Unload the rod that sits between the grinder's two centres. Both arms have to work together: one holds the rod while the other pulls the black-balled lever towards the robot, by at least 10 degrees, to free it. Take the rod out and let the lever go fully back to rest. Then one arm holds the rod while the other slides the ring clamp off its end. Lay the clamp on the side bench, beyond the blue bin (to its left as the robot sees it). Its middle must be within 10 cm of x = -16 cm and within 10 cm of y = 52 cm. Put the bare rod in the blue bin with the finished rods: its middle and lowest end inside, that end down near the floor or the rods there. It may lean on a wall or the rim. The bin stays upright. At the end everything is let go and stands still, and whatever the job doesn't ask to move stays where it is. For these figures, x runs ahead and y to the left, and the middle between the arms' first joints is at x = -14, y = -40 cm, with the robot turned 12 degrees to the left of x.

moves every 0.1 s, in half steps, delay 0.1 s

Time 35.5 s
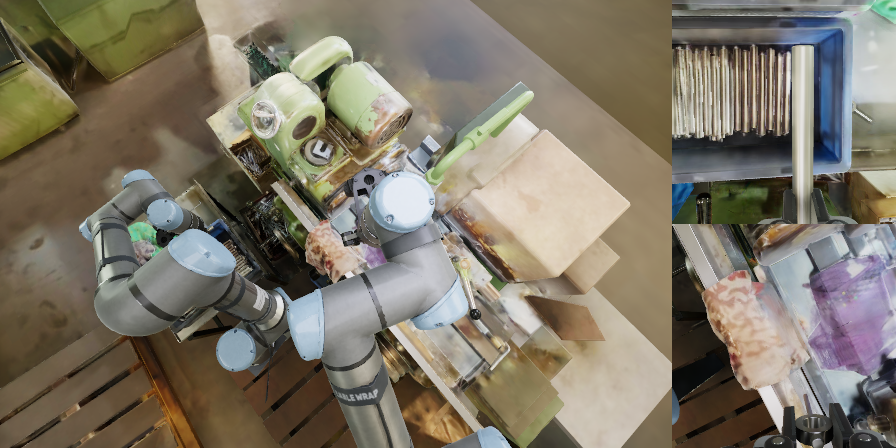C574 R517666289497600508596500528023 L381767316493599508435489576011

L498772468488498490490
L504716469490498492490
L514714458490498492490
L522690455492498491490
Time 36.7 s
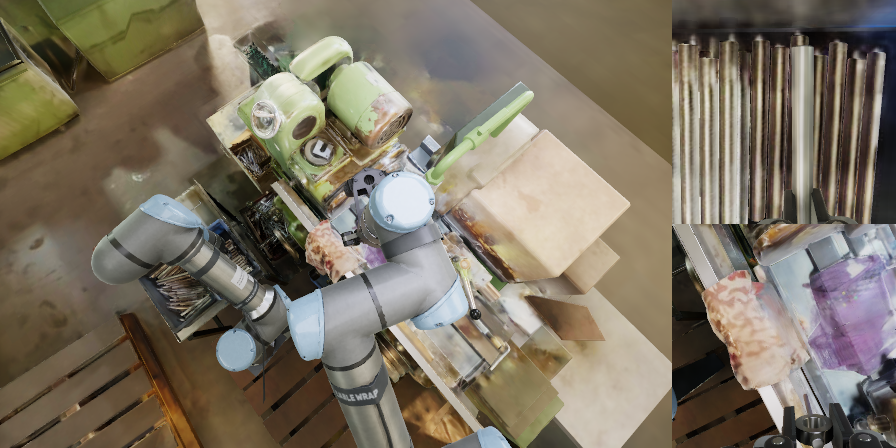C574 R517666289497600508596500528023 L382824309500600500434500575011

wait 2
L502504500
L502508500
L500510500
L500508500
L500508500
L500508500
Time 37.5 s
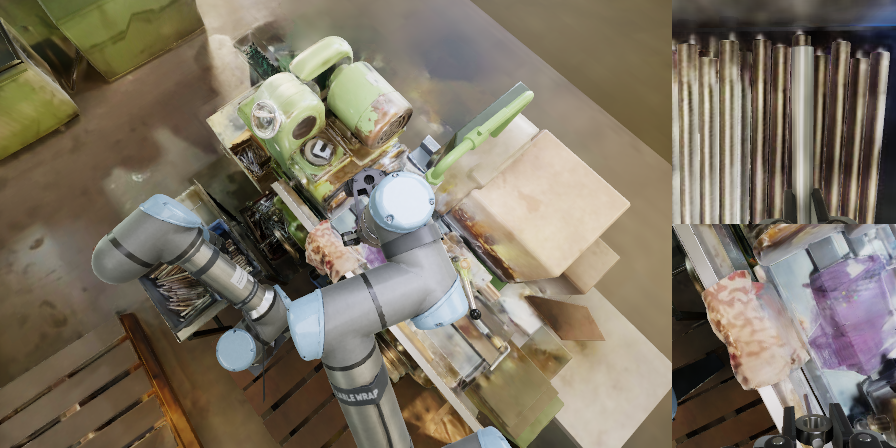C574 R517666289497600508596500528023 L382825309500600499434501575011

L500508500
L500508500
L500508500
L500506500
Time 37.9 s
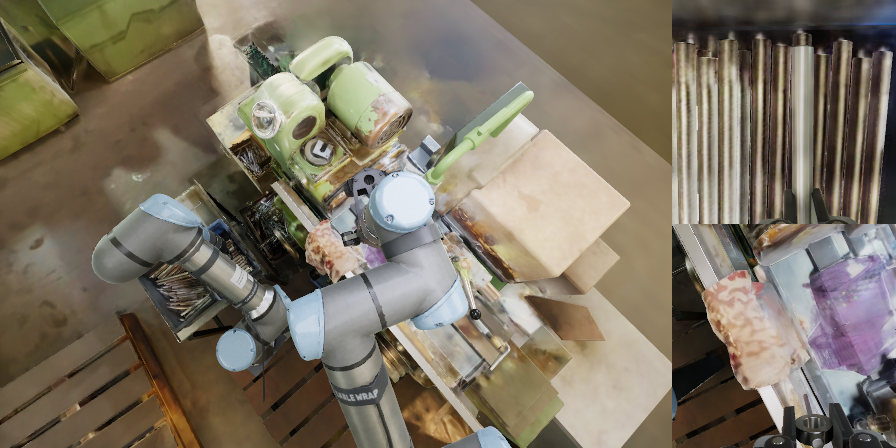C574 R517666289497600508596500528023 L382826308500600499434501575011

L500506500
L500506500
L500508500
L500508500
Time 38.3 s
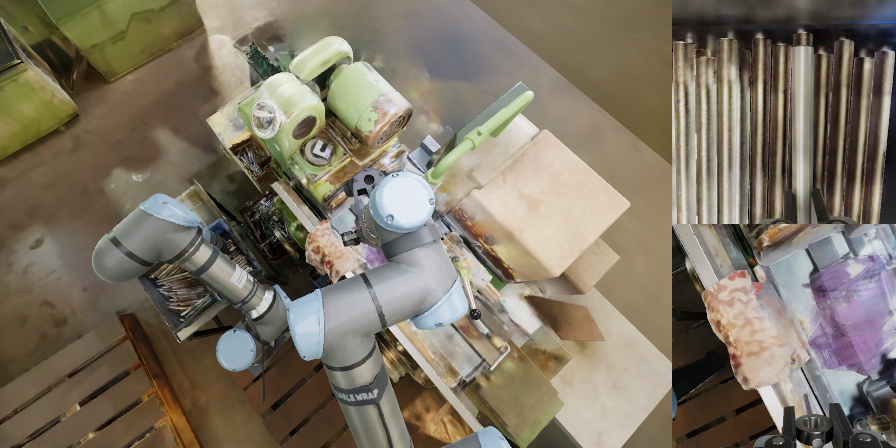C574 R517666289497600508596500528023 L382827308500600499434501575011

L500506500
L500506500
L500506500
L500506500
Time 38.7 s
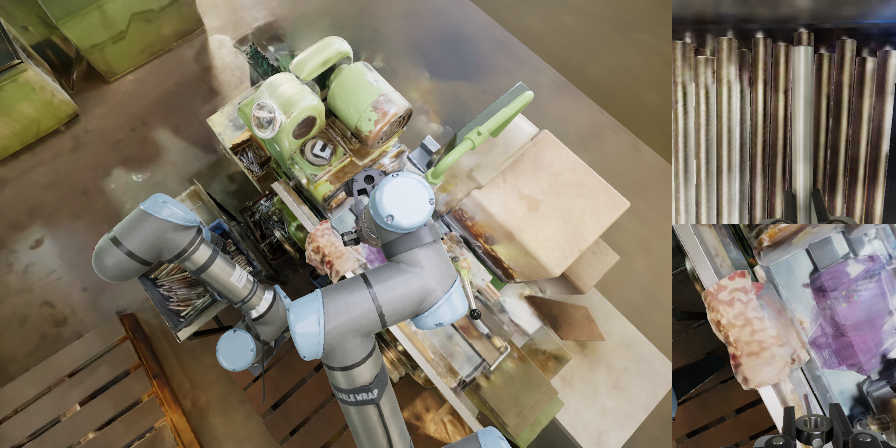C574 R517666289497600508596500528023 L382827308500600499434501575011

L500504500
hold
hold
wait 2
L500500500500500500514
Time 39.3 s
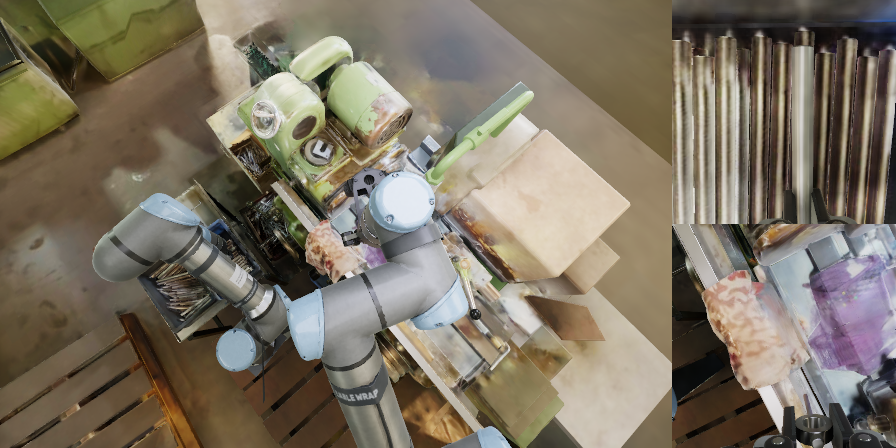C574 R517666289497600508596500528023 L382828308500600499434501575011

L500500500500500500512
L500500500500500500512
L500498500500500500512
L500494500500500500507
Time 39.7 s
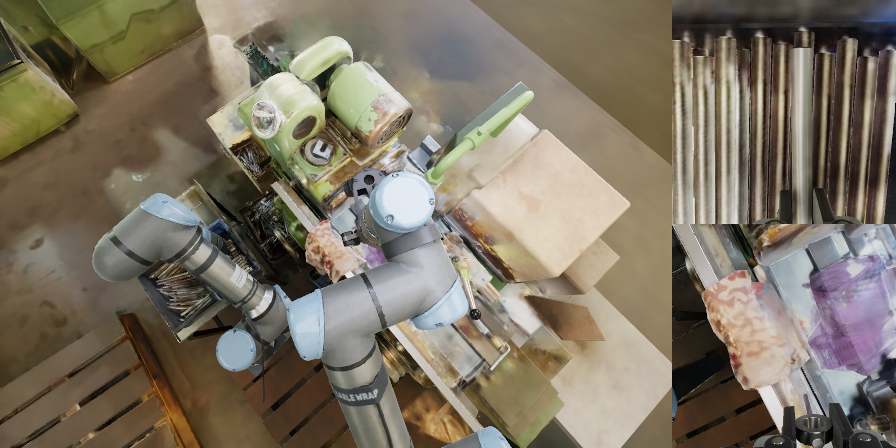C574 R517666289497600508596500528023 L382828308500600499434501575020

L500488500
L500464500
L500440500
L500400500
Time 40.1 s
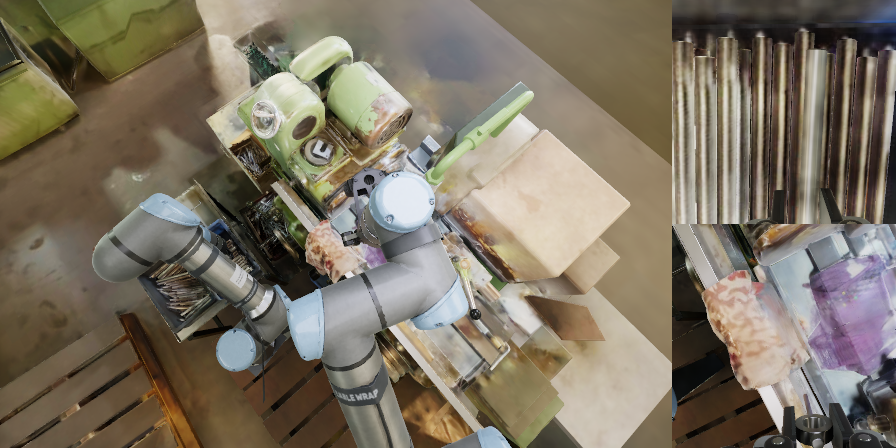C574 R517666289497600508596500528023 L382827308500600499434501575023

L500366500
L506342499502502498500
L514328499501504494500
L536326497503512485500
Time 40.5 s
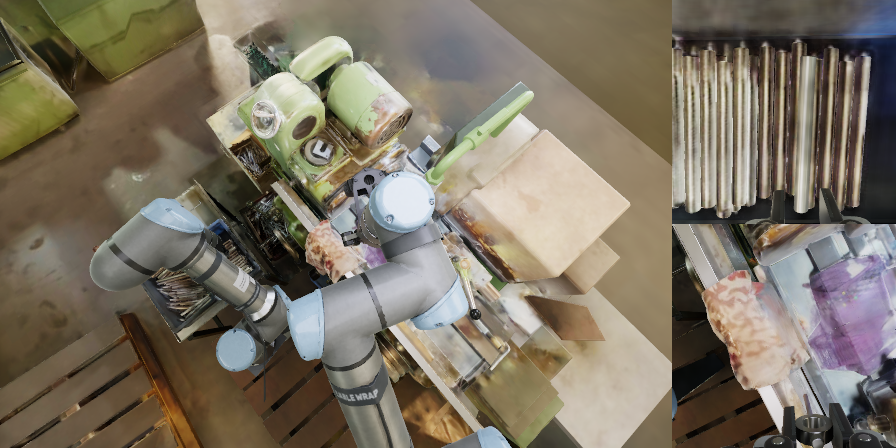C574 R517666289497600508596500528023 L382813308501600499434501575023

L555330497504518479500
L578338494508528468500
L597344495509534462500
L580382494508528468500
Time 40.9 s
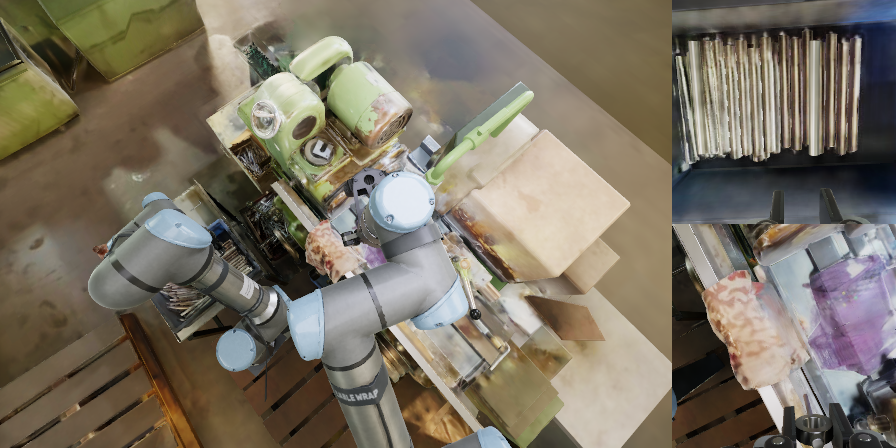C574 R517666289497600508596500528023 L388793308509600500440505580023

L589386494509530464500
L595384495509532462500
L605374493510536457500
L615364493511540453500
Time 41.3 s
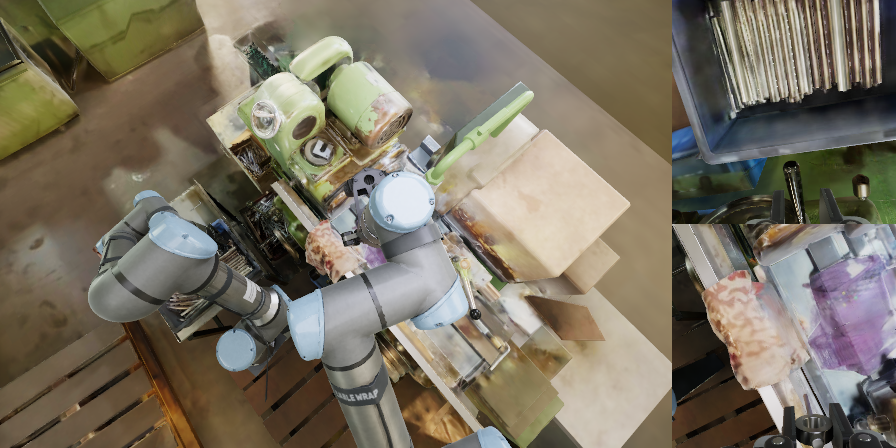C574 R517666289497600508596500528023 L399779307524597501452511587023

L621358492511542451500
L593390496509532462500
L595388495509532462500
L597386495508534460500
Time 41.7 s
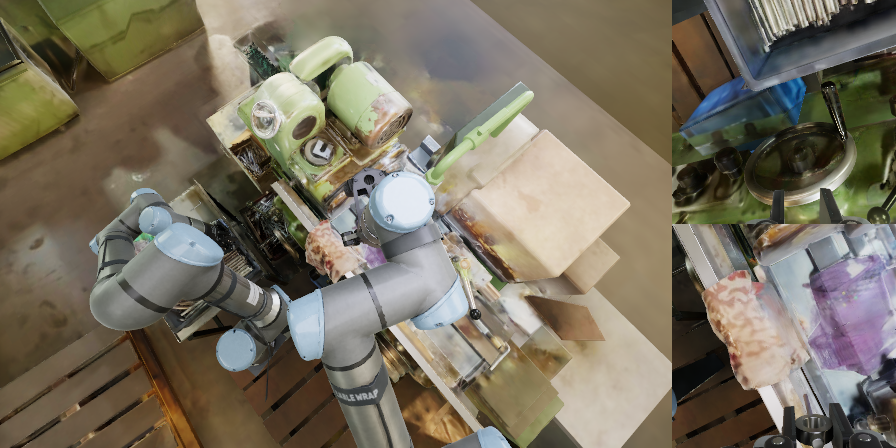C574 R517666289497600508596500528023 L412763306542591499469515594023

L607374493509536455500
L615364491511540453500
L620358490511542451500
L593390494509532462500
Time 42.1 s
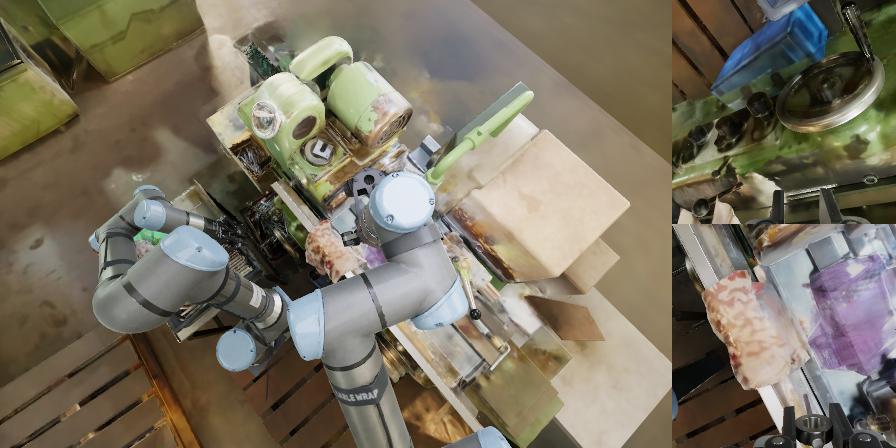C574 R517666289497600508596500528023 L424749305557582495486516598023

L595388493509532462500
L596386493508534460500
L606374491509538455500
L614364489511540453500
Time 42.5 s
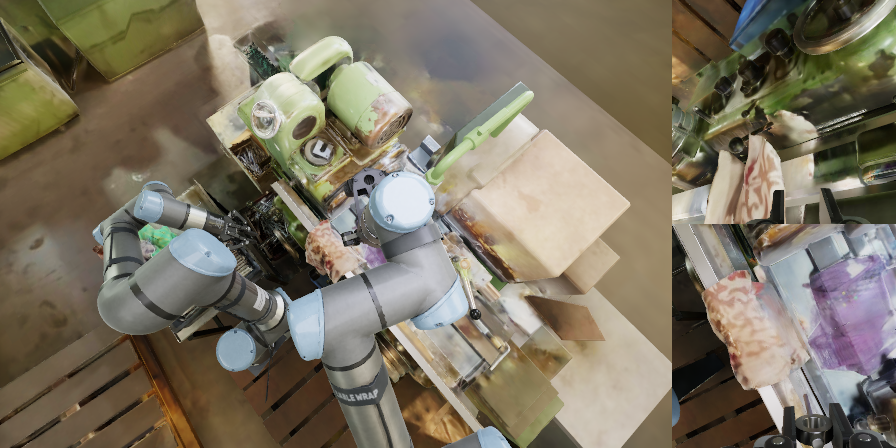C574 R517666289497600508596500528023 L435737304568572489501514599023

L618358491511542451500
L592390492509532462500
L592388492509532462500
L596386491508534460500
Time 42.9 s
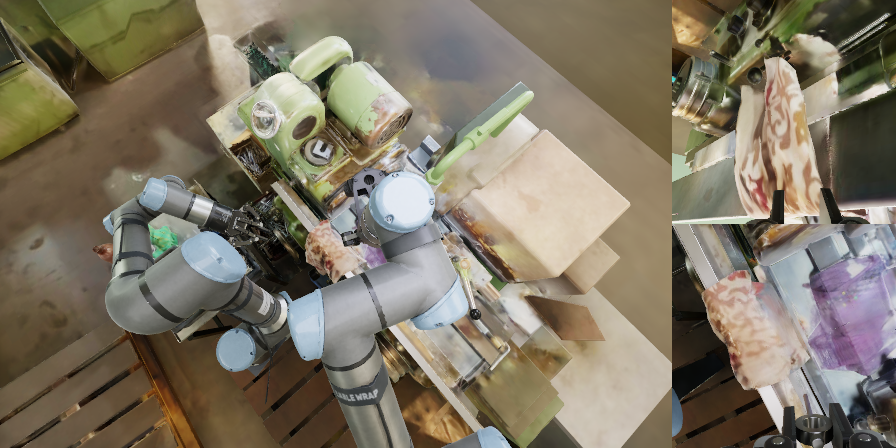C574 R517666289497600508596500528023 L449720303579557479521507597023

L604374491509536455500
L584400493507530466500
L560428494505520475500
L534458497504512487500
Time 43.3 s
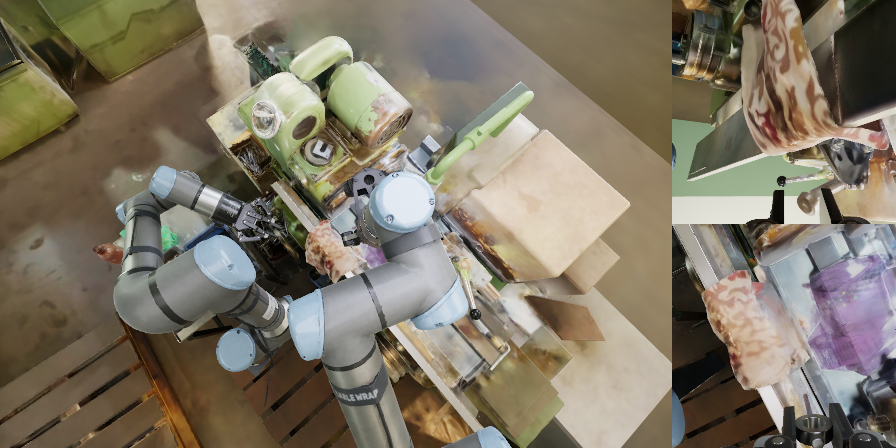C574 R517666289497600508596500528023 L460707302584545469535499594023

L518478498501506494500
L510488500
L506492499
L504496499
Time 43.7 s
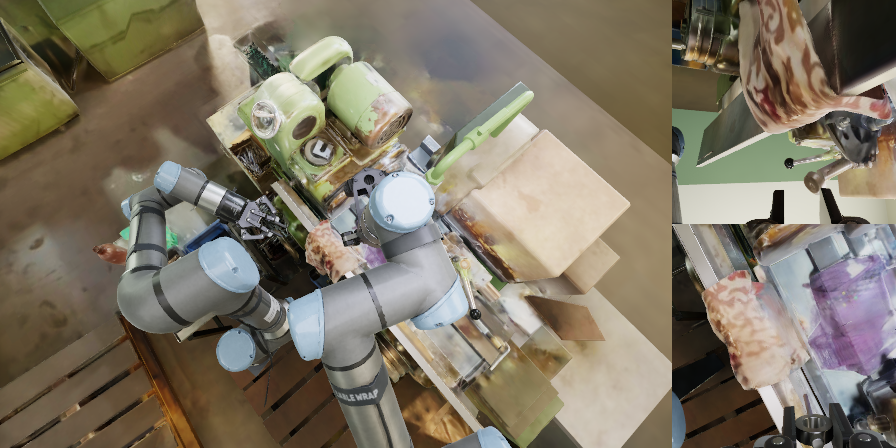C574 R517666289497600508596500528023 L463703301584541466539497592023

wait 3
R491506504500496502490
R468520515503486505490
R435542531508468509490
R397566545513450514490
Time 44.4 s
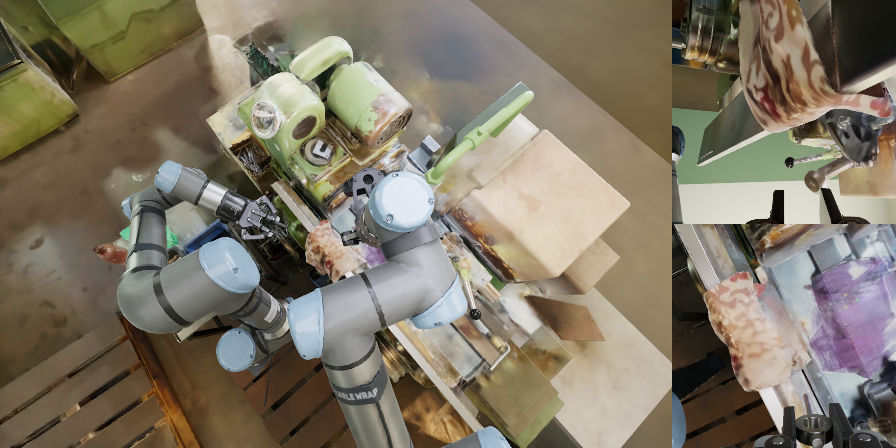C574 R516667290496600508596501530023 L464703301584541466539497592023

R362588554518430519490
R333606554523416522490
R316618549527406523490
R311624536531402524490
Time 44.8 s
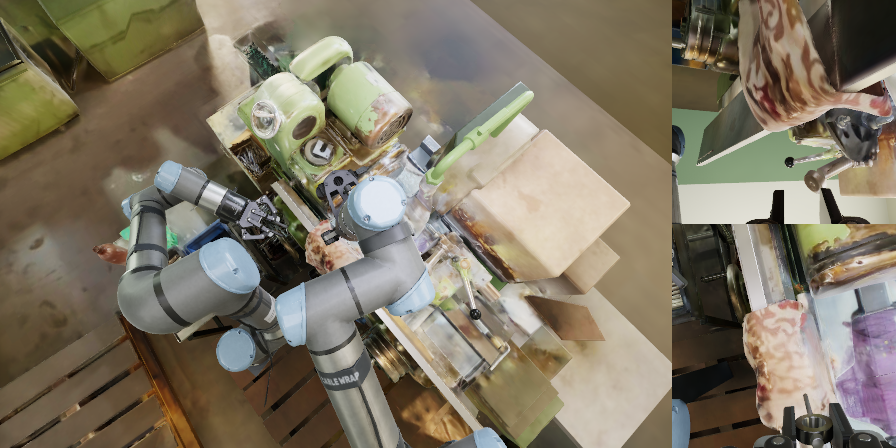C574 R501676296487598513585505553023 L464703301584541466539497592023

R317622522535402522490
R334612507535410520490
R361596497532422516490
R396572492525440513490
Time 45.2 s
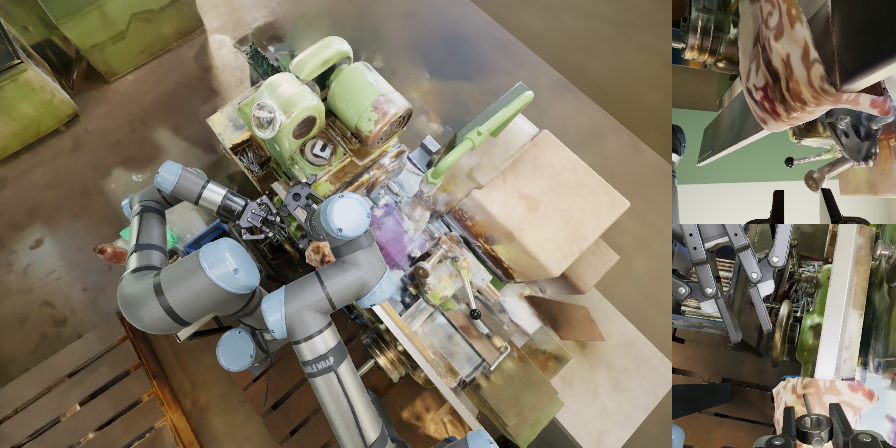C574 R479691300472594517557502582023 L464703301584541466539497592023

R433546491516460509490
R462526493509476506490
R480512494505488503490
R491506496502494502490
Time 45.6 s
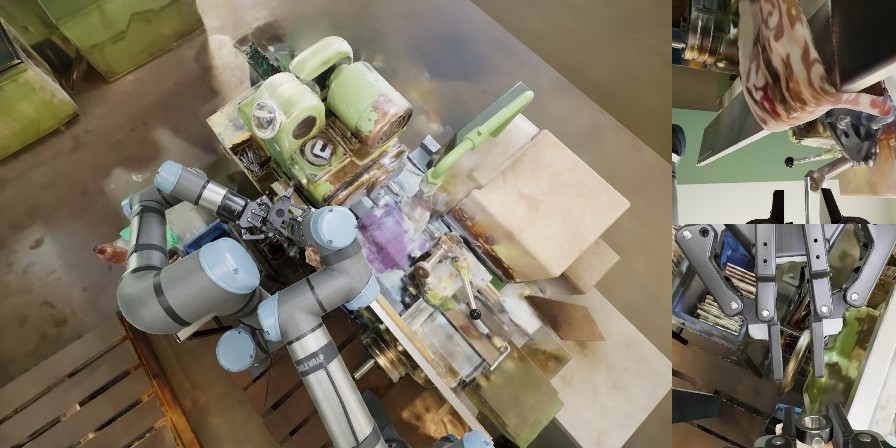C574 R470698299464591518540497592023 L464703301584541466539497592023

R495502497
hold
hold
hold
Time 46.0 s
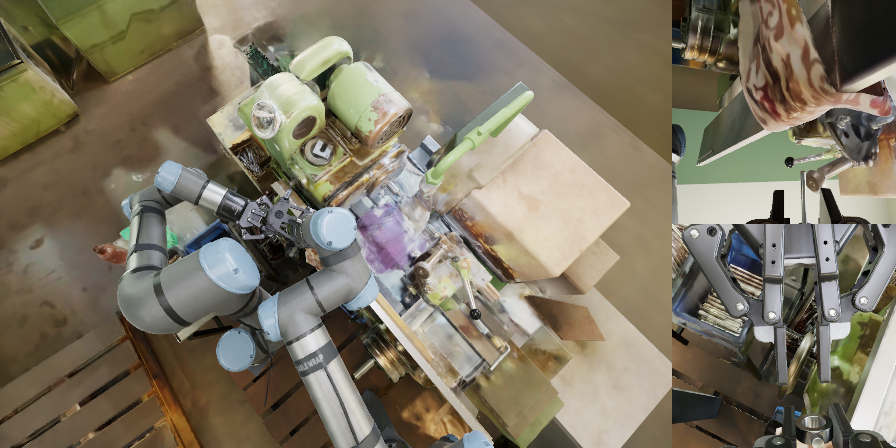C574 R469698299463591518538497592023 L464703301584541466539497592023

L504502499500500500492
L508504498500500500492
L511504496500500500492
L511504496
L511504496
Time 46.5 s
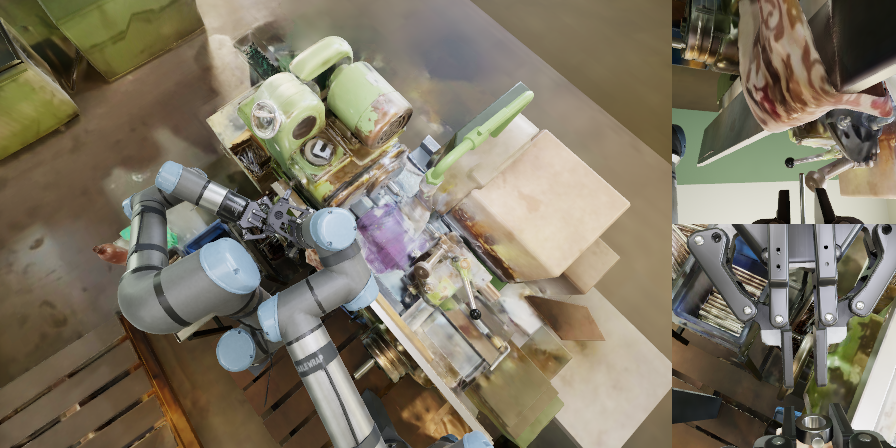C574 R469698299463591518538497592023 L464703301584541466539497592016

L511504496
L511504496
L512504498
L510504498
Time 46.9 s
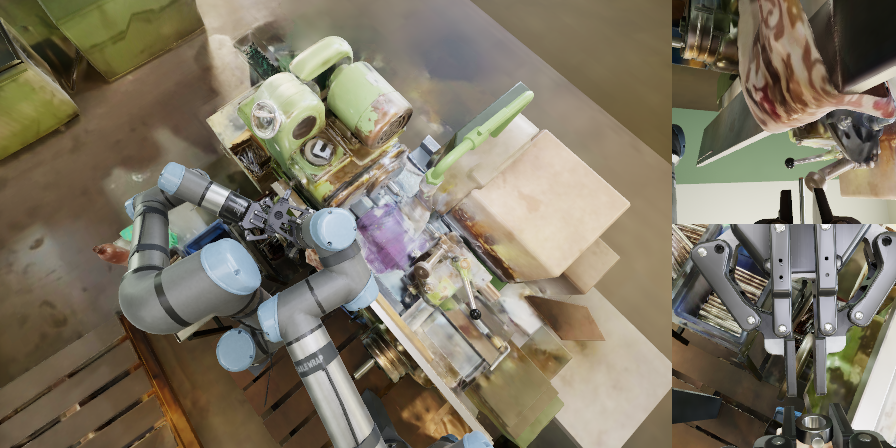C574 R469698299463591518538497593023 L465704301584541466539497592015

L510502498
L510502498
L507502496
L507502496
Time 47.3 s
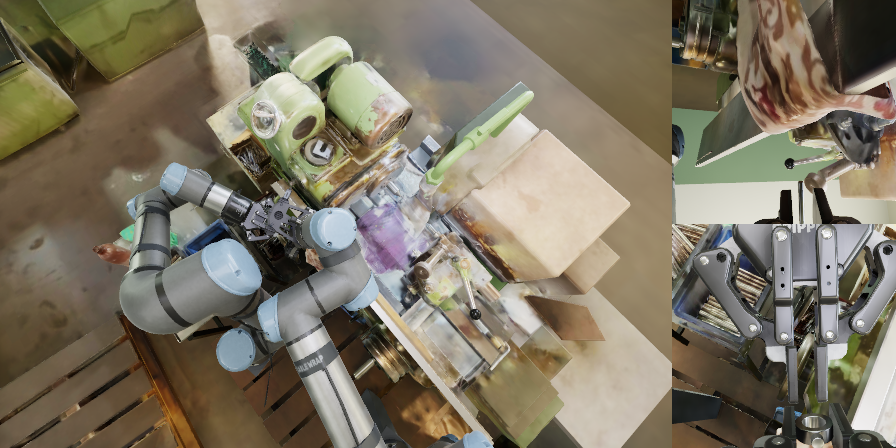C574 R469698299463591518538497593023 L466704300584541466539497592015

L507502496
L508502498
L508502498
L508502498
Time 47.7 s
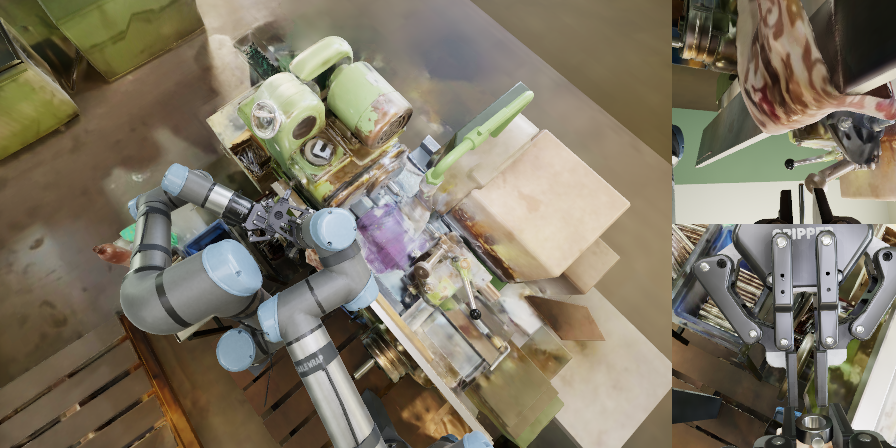C574 R469698299463591518538497593023 L467704300584541466539497592015

L508502498
L509502496
L507502496
L507502496
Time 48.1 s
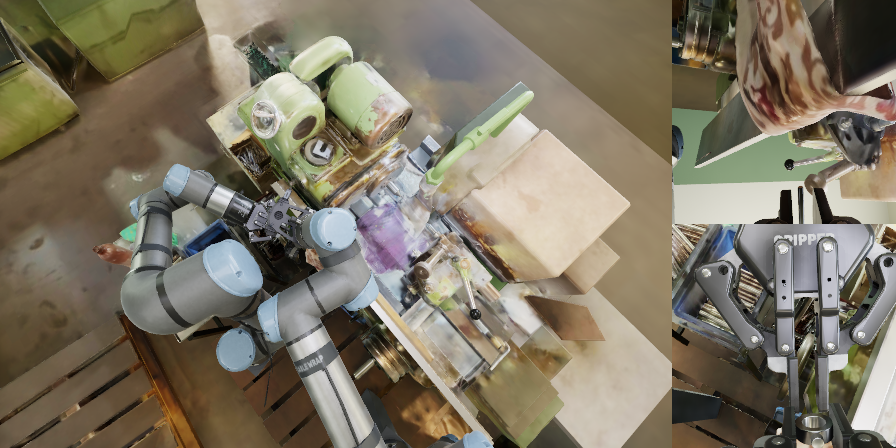C574 R469698299463591518538497593023 L468705300584541466539497592015

L507502496
L506502499
L506502499
L504500499
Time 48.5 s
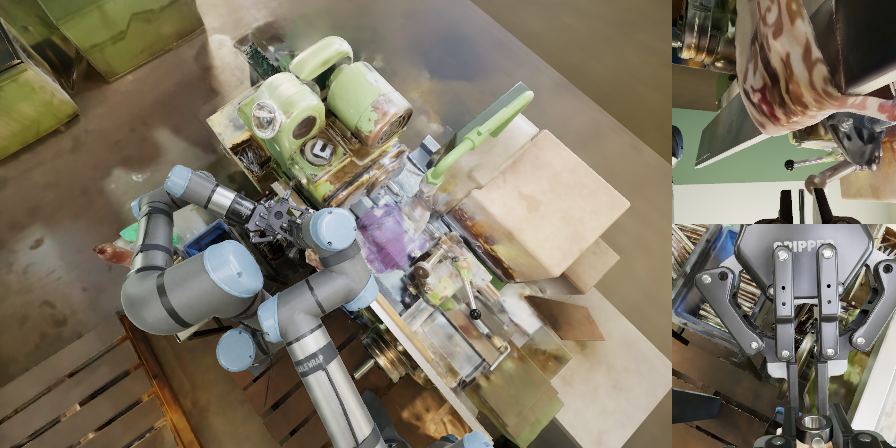C574 R469698299463591518538497593023 L469705300584541466539497592015

hold
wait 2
L502500500500500500485
L502500500500500500485
L502500500500500500485
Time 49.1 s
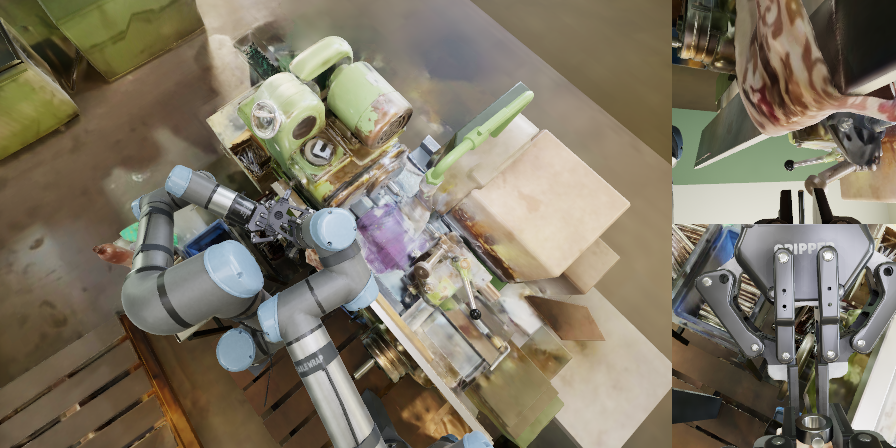C574 R469698299463591518538497593023 L469705300584541466539497592015

hold
L500500500500498500495
hold
hold
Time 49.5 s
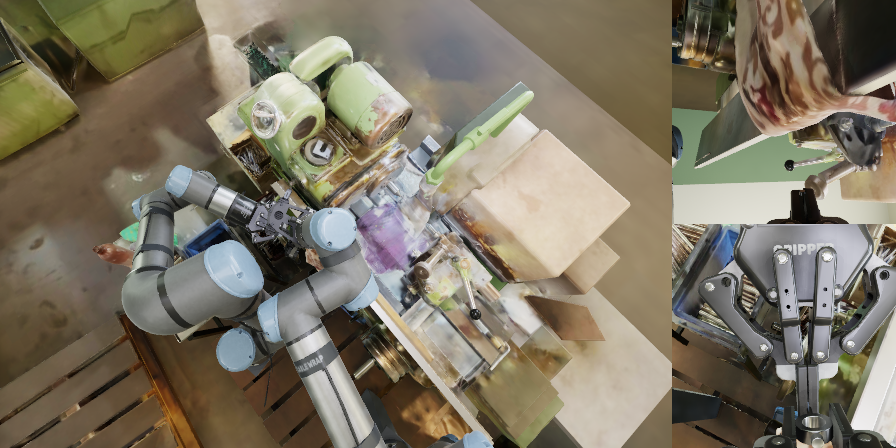C574 R469698299463591518538497592023 L469705299585541466538497592003

hold
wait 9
R500500500500500500520
R500500500500500500520
R502496500500500500520
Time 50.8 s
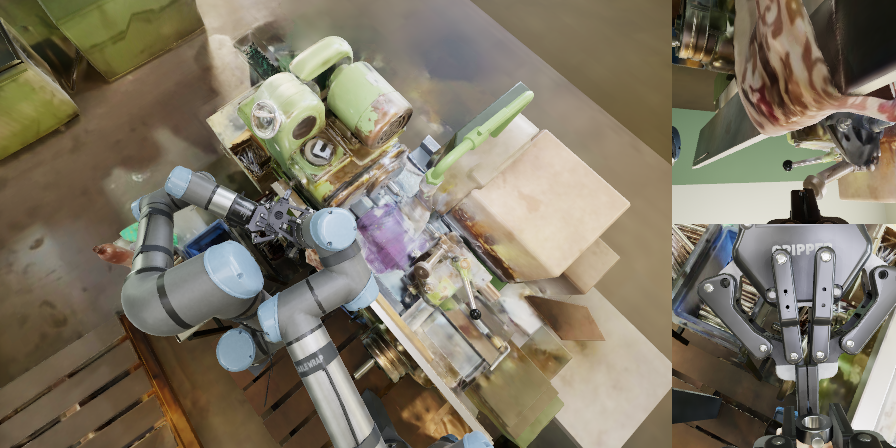C574 R469698299463591518538497592023 L469705299585541466538497592003

R502492498500500500520
R507480496500500500518
R513468493
R522448489
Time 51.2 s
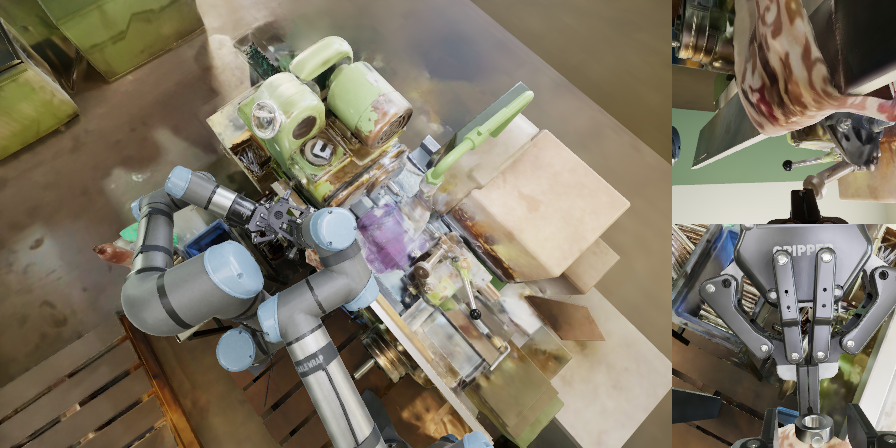C574 R469698298463591518538497593042 L469705300585541467538497592003

R530430486
R534424485
R533422483
R526440487
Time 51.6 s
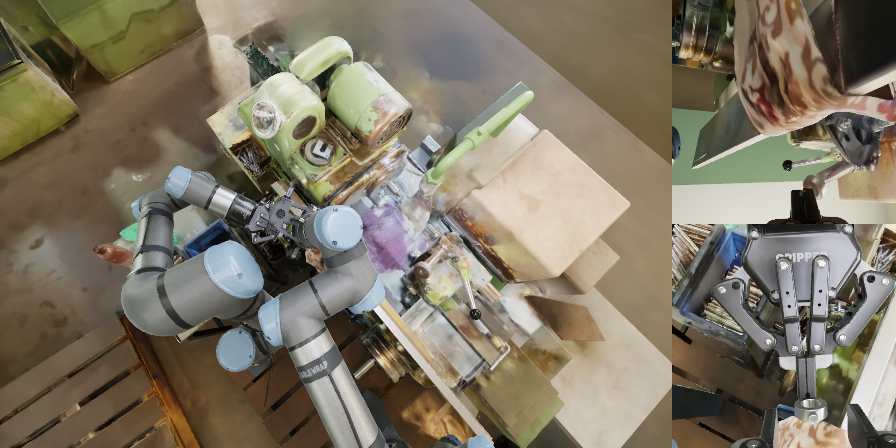C574 R471692297463591518538497593043 L469705300585541467538497592003

R519458492
R511474496
R508484498
R506490499
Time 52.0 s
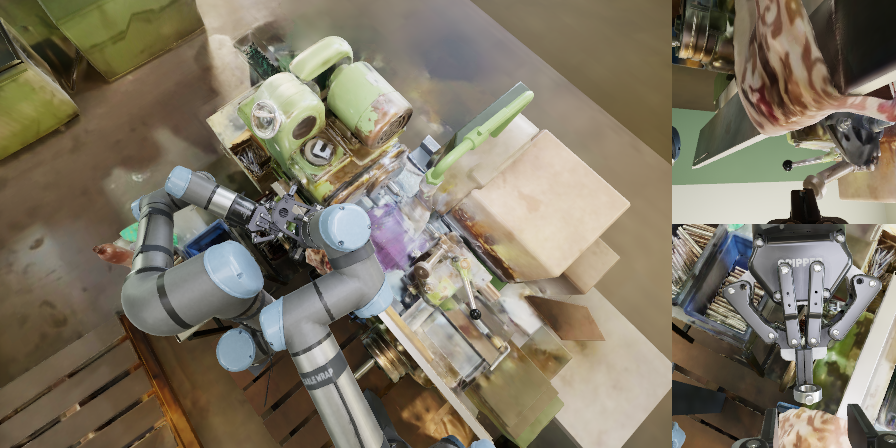C574 R474686296463591518538497593043 L469705300585541466538497592003

R504492499
R504494499
R504496499
hold
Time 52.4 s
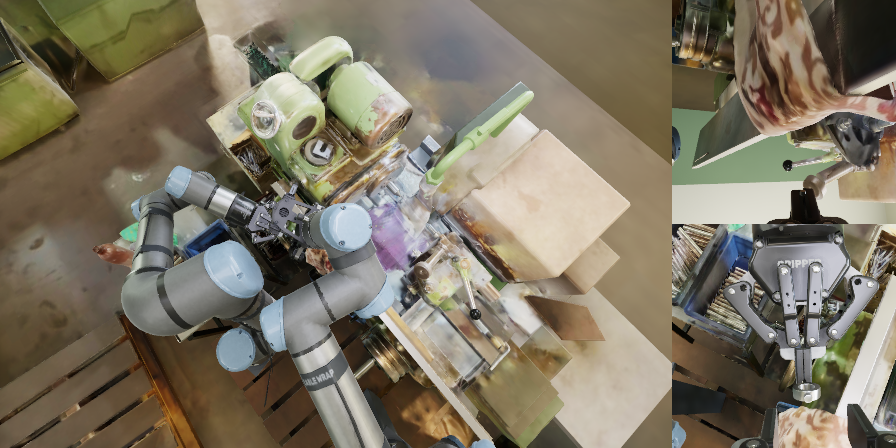C574 R474685296463591518538497593043 L469705300585541466538497592003

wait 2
L493510504500500502497
L467538519500500512497
L426582539501500524497
L373640566502496542497
L313700595502492561497
L339674581500492553497
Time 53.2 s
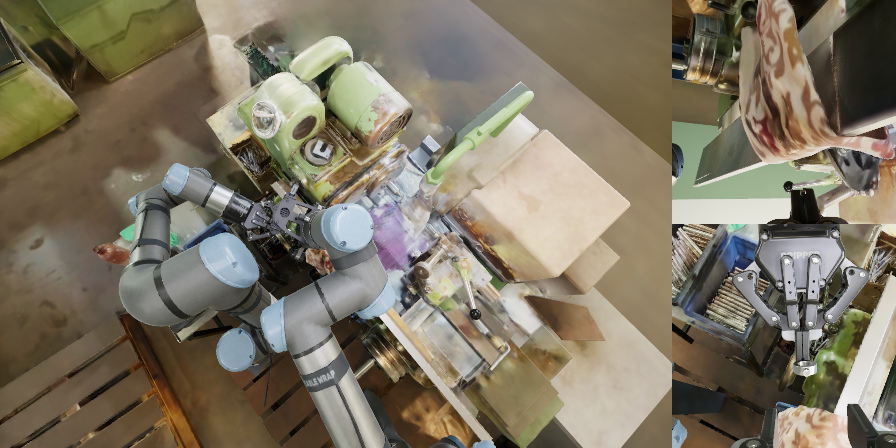C574 R474684296463591518538497593043 L462714303581549467538500592003

L292718601501486567497
L340666575500488551497
L283716597501478565497
L327666575500482551497
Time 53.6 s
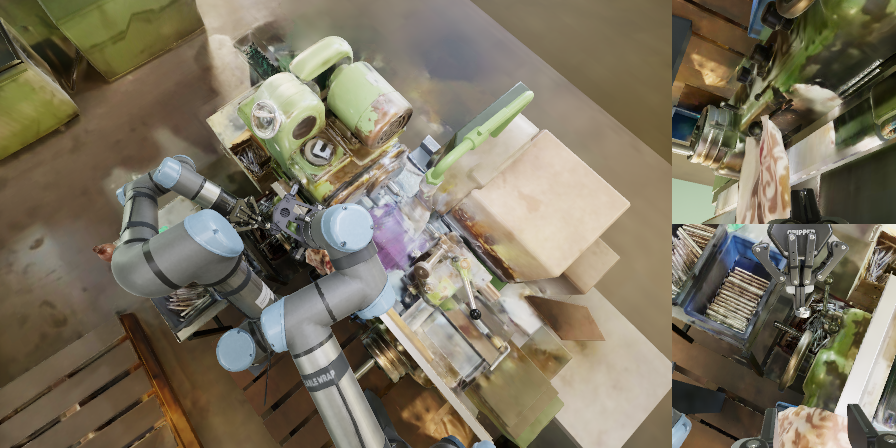C574 R475685296463591518538497593043 L442735313569565469534508594003

L261722599502472569497
L311672577500476553497
L244724594502466571497
L298674573501472555497
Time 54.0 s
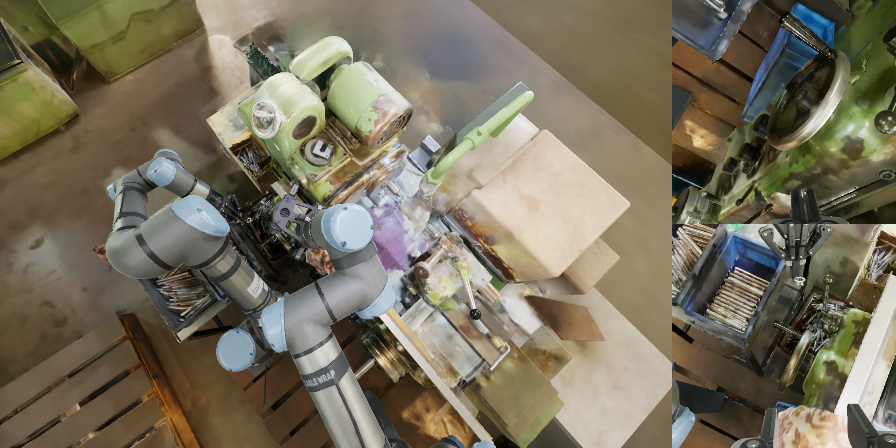C574 R475685296463591518538497592043 L415761324552582476521516597003

L347630553502478542497
L293666564503468555497
L336628549502474542497
L260682564504460562497
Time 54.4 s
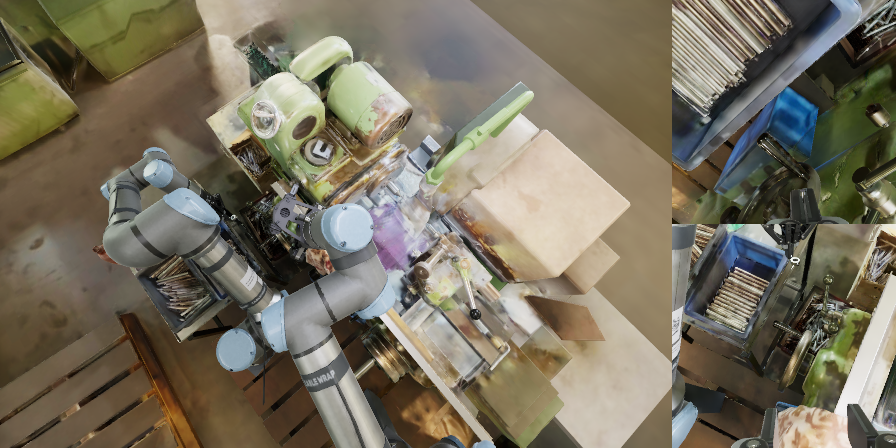C574 R475685296463591518538497592043 L392780333535592481506518598003

L306644551504466550497
L254676555506456562497
L310632540506464548497
L276650541509458555497
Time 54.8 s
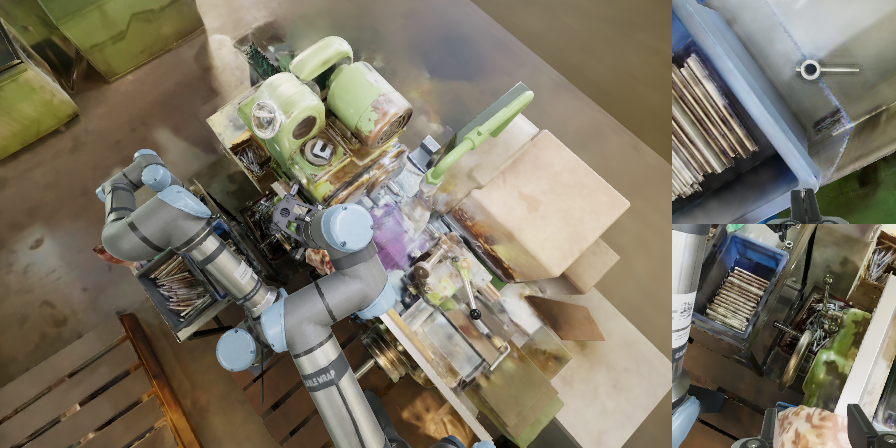C574 R475685296463591518538497592043 L370797339518597486490516598003

L332612528508468541497
L313620525509462545497
L320612520509462545497
L346594515507468537497
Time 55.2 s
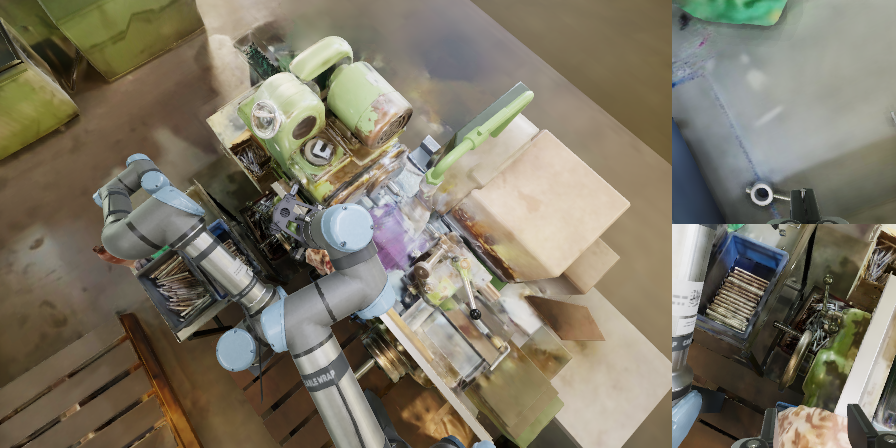C574 R475685296463591518538497592043 L347813343500600490472509596003

L388566510506476527497
L430540506504486518497
L462522504502492510497
L480512502501496506497
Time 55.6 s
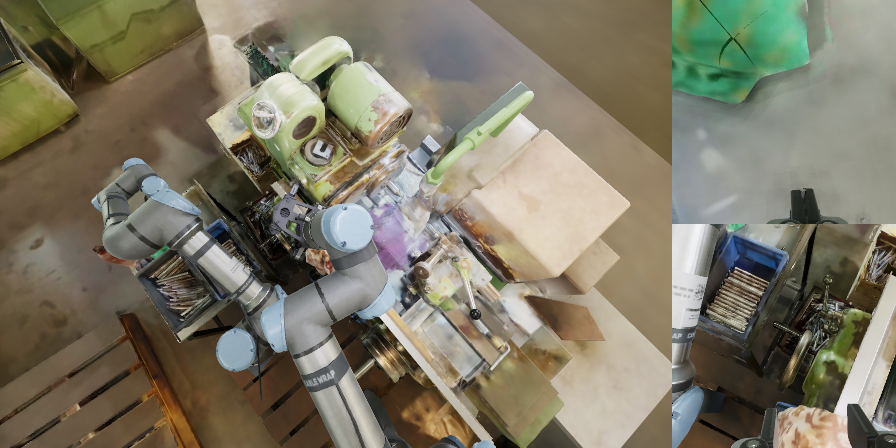C574 R475685296463591518538497592043 L329824345486599492459501591003

L490506500
L494502499
hold
hold
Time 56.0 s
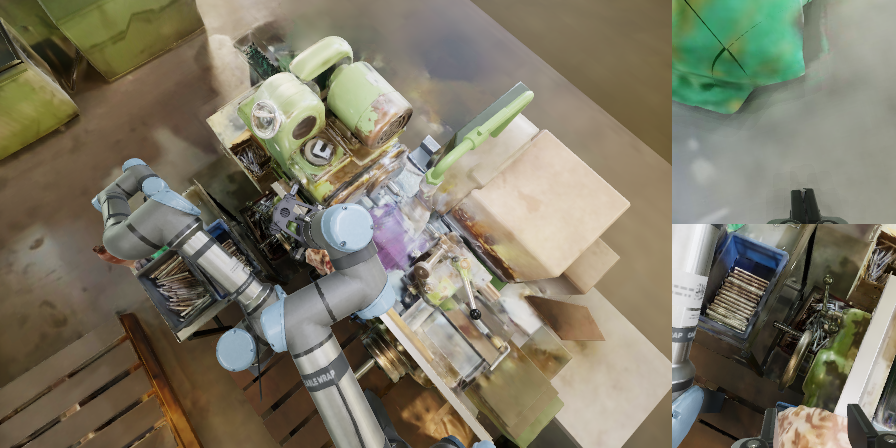C574 R475685296463591518538497592043 L328825345484598492458500591003

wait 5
L500504502
L502510502
L502512502
L502514502
L502516502
L502516502
